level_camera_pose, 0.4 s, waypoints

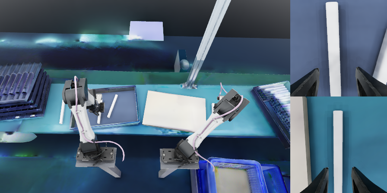R 534 1058 513, 7 93 35, 99 -2 -16, 28. L -315 1085 534, -1 94 34, 100 0 3, 45. Camera 1141, 1 86 51, 100 -2 0
R634764378507593535599498484028 L421771384499594534600500503045

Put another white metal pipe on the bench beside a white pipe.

R632760377505593536599501485028 L421771384499594535600500502045
